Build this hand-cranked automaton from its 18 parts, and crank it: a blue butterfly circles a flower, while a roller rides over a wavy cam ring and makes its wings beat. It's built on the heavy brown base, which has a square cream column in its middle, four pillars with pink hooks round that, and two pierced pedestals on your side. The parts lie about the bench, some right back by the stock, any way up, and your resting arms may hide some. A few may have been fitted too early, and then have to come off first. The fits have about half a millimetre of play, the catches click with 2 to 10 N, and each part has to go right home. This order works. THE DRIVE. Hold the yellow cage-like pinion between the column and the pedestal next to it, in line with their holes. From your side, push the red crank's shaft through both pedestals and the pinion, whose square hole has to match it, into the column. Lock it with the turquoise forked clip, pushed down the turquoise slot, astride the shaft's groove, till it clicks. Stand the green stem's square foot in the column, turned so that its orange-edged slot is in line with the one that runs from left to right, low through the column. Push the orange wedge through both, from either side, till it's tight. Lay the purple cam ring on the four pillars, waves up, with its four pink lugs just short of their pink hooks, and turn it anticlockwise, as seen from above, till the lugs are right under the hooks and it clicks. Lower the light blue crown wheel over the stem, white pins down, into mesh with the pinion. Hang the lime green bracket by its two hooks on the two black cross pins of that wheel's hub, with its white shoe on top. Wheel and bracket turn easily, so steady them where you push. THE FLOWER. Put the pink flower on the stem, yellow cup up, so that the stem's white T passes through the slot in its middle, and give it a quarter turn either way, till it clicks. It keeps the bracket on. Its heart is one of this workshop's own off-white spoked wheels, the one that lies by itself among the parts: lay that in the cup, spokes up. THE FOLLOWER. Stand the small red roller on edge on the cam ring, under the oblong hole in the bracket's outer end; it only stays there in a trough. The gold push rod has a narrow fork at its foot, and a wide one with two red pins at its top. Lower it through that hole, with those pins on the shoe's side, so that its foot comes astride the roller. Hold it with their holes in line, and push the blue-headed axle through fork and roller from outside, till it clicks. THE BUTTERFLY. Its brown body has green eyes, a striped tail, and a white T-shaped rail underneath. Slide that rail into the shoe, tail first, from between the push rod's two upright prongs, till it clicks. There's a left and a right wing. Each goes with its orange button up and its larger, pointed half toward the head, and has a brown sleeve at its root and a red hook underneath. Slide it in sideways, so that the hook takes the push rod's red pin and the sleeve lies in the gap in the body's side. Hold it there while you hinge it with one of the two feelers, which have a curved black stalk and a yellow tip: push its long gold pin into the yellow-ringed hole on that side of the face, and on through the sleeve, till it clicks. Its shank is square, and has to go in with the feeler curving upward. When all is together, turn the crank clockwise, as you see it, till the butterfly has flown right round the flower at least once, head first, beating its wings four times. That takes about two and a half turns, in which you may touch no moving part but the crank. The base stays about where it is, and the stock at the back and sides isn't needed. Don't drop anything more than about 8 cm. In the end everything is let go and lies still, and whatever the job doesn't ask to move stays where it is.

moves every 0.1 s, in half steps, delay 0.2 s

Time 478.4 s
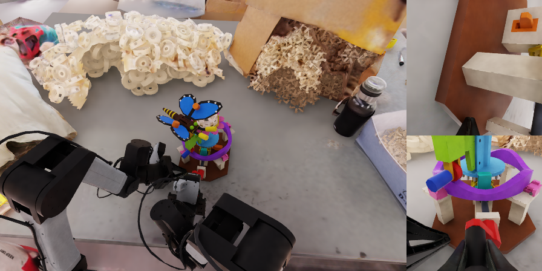C553 R494671343517523596598499482016 L486687358577553535552416511000

R545526488491498491490 L367732308392480578505
R552540485488500487490 L367732308392480578505
R562554479486502484490 L367732308392480578505
R558560480483500482490 L367732308392480578505
R552564479481500482490 L367732308392480578505
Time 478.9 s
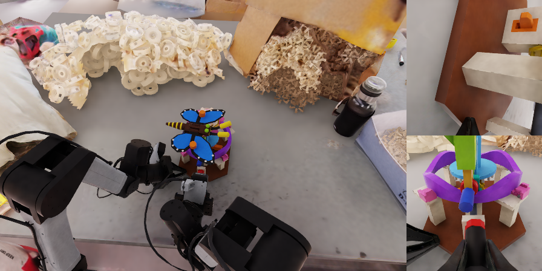C553 R499670342515523596599500484016 L486687358577553535552416511000

R542566480481498482490 L367732308392480578505
R540570480481498480490 L367732308392480578505
R536574481479496481490 L367732308392480578505
R532578480479494481490 L367732308392480578505
R528580480477492481490 L367732308392480578505
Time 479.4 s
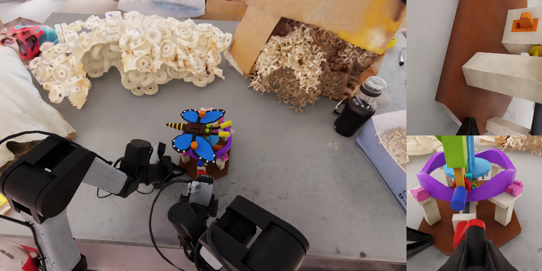C553 R501671342514522597599503485016 L487687358578553535552416511000

R522584481477492481490 L367732308392480578505
R516588482475490481490 L367732308392480578505
R510590484473488481490 L367732308392480578505
R502594486473486481490 L367732308392480578505
R498596486471484480490 L367732308392480578505
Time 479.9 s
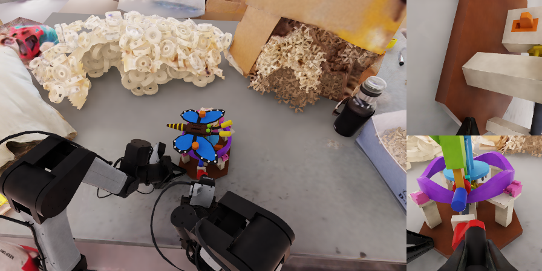C553 R501671342514519597599507485016 L487687358578553535552416511000

R500596486469486478490 L367732308392480578505
R506596487466488476490 L367732308392480578505
R506598487464488475490 L367732308392480578505
R504598487464486475490 L367732308392480578505
R504598487464486475490 L367732308392480578505
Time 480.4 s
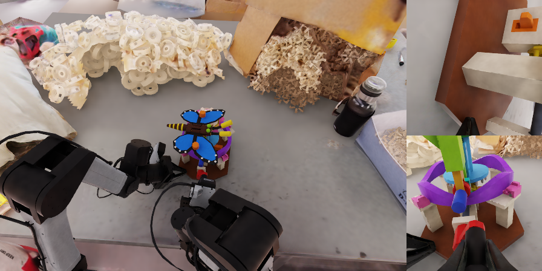C553 R501671342514515598598510484016 L487687358578553535552416511000

R506598487464486475490 L367732308392480578505
R506598487464486475490 L367732308392480578505
R504598485464486475490 L367732308392480578505
R506598487464486475490 L367732308392480578505
R506598487464486475490 L367732308392480578505
R535622463441490452490 L367732308392480578505
R566648438418494431490 L367732308392480578505
R570652438420492432490 L367732308392480578505
R572660436427492439490 L367732308392480578505
R570664436434490446490 L367732308392480578505
R568666434435488450490 L367732308392480578505
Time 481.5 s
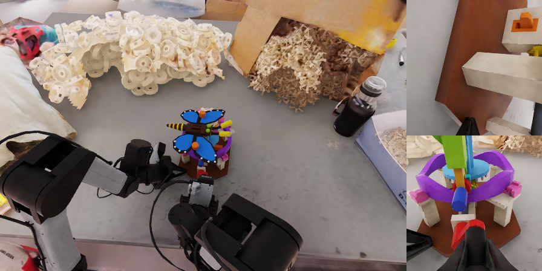C553 R501671342515521597599503484016 L487687358578553535552416511000

R560666435435486452490 L367732308392480578505
R548662437437482456490 L367732308392480578505
R538658436440480458490 L367732308392480578505
R532658437440478458490 L367732308392480578505
R524658440440476460490 L367732308392480578505
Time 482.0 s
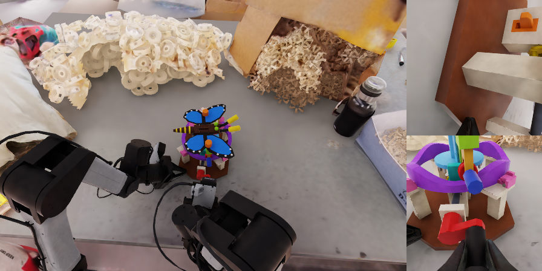C553 R504675341516523596599501484016 L487687358578553535552416511000

R518656441441476464490 L367732308392480578505
R510652444443474465490 L367732308392480578505
R503646447445474467490 L367732308392480578505
R501642451447476469490 L367732308392480578505
R498638456450476471490 L367732308392480578505
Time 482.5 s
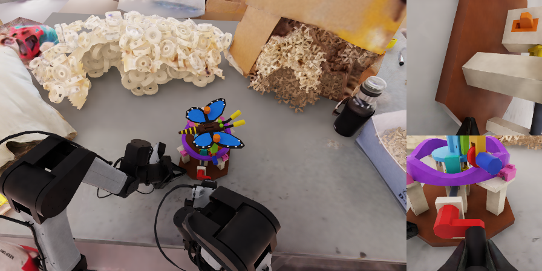C553 R504677341516522596599502484016 L487687358578553535552416511000

R494638458450476471490 L367732308392480578505
R491638461449476469490 L367732308392480578505
R491638461449474469490 L367732308392480578505
R491636461447474469490 L367732308392480578505
R491636461445472467490 L367732308392480578505
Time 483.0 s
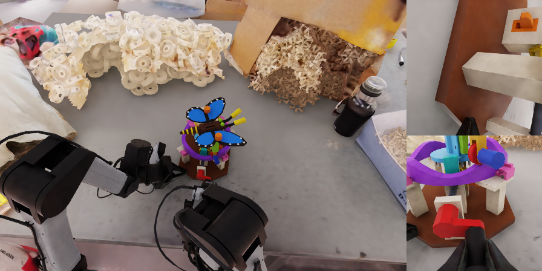C553 R504678341517519597598504482016 L487687358578553535552415511000

R491636461445472467490 L367732308392480578505
R491636461445472467490 L367732308392480578505
R490636459445472467490 L367732308392480578505
R491636461445472467490 L367732308392480578505
R491636461445472467490 L367732308392480578505
R518674427418464449490 L367732308392480578505
R546712393391458428490 L367732308392480578505
R529708399396454436490 L367732308392480578505
R513702405406454446490 L367732308392480578505
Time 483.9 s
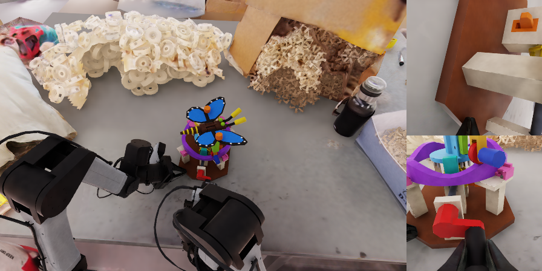C553 R504678341517519597598503482016 L487687358578553535552415511000

R500698411413452453490 L367732308392480578505
R486696415418450459490 L367732308392480578505
R475690423422450462490 L367732308392480578505
R462684429425448466490 L367732308392480578505
R457678433427450468490 L367732308392480578505
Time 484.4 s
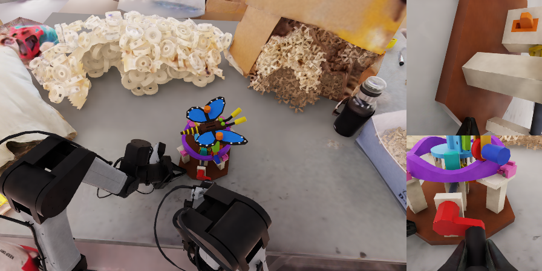C553 R504678341517521596598501483016 L487687358578553535552415511000

R451674440431450469490 L367732308392480578505
R453674440431450467490 L367732308392480578505
R453674440429448467490 L366732306392480578505
R453674440427448468490 L366732306392482578505
R453674440427446468490 L366732306392480578505
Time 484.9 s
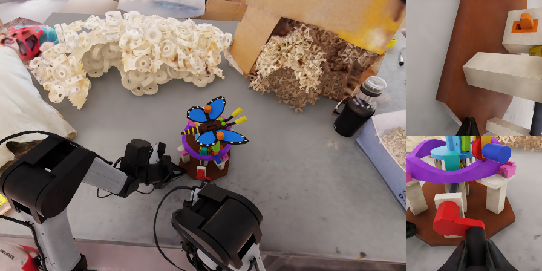C553 R504679341518519596598502481016 L486687358578553535552415511000

R455672440427448468490 L366732306392482578505
R455672440427446468490 L366732306392482578505
R455672440427446468490 L366732306392480578505
R453672440427446468490 L366732306392480578505
R455672440427446468490 L366732306392480578505
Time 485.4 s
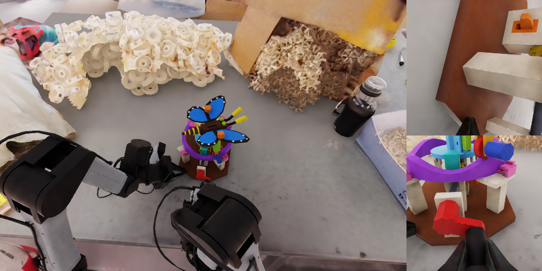C553 R504679341518519596598502481016 L486687358578553535552415511000

R453672440427446468490 L366732306392482578505
R455672440427446468490 L366732306392482578505
R455672440427448468490 L366732306392482578505
R455672440427448468490 L366732306392480578505
R455670440427448470490 L366732306392480578505
R455670440427446470490 L366732306392480578505
R455670440427446470490 L366732306392482578505
R455670440427446470490 L366732306392482578505
R455670440427446470490 L366732306392480578505
R455670440427446470490 L366732306392480578505
R455670440427446470490 L366732306392482578505
R455670440427446470490 L366732306392482578505
R494656438428464463490 L366732306392480578505
R534642437431480455490 L366732306392482578505
R530610452445486465490 L366732306392482578505
R526578466461490477490 L366732306392480578505
R517566473470490484490 L366732306392480578505
R509554479474488489490 L366732306392482578505
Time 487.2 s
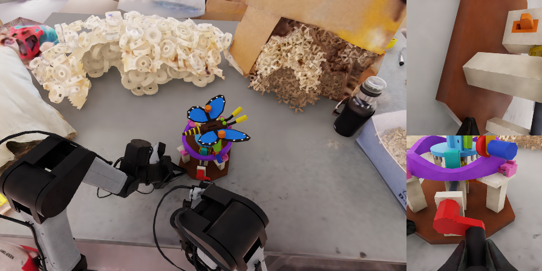C553 R504679341519522596598500481016 L486687358578553535552415511000

R505556479474488489490 L366732306392482578505
R505558479474488489490 L366732306392482578505
R505560479474488489490 L366732306392480578505
R507562479474488489490 L366732306392482578505
R507562479474488489490 L366732306392482578505
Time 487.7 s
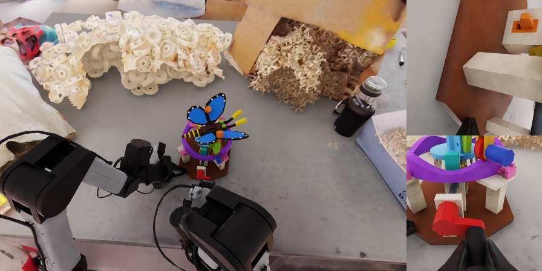C553 R504678341519522596598499481016 L486687358578553535552415511000

R507562479474488489490 L366732306392482578505
R505560479476488487490 L366732306392482578505
R505560479476488485490 L366732306392482578505
R507556479475490483490 L366732306392480578505
R509554481477492481490 L366732306392480578505
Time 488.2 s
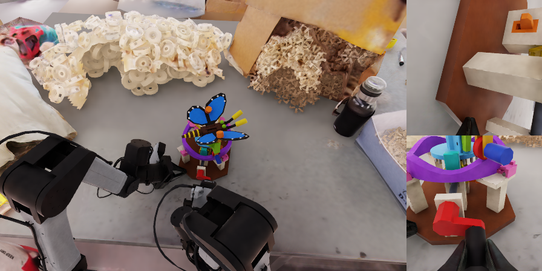C553 R504678341517523596598502482016 L486687358578553535552415511000

R509552481479492481490 L366732306392480578505
R508548483479494481490 L366732306392482578505
R508546483481494480490 L366732306392482578505
R510544483481494480490 L366732306392482578505
R510544483481494478490 L366732306392480578505
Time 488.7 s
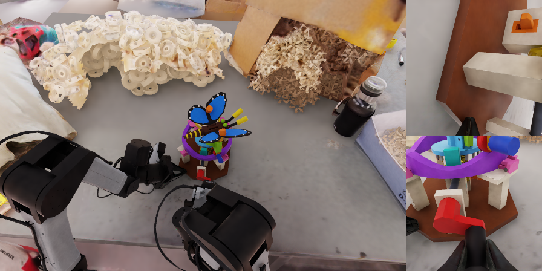C553 R504679341515524596598505483016 L486687358578553535552415511000

R510542483481494478490 L366732306392480578505
R508542483481494480490 L366732306392482578505
R510542483481494478490 L366732306392482578505
R510542483481494478490 L366732306392480578505
R510540483481494478490 L366732306392482578505
R487526492490490487490 L366732306392482578505
R466510501499484494490 L366732306392480578505
R460512501499484496490 L366732306392482578505
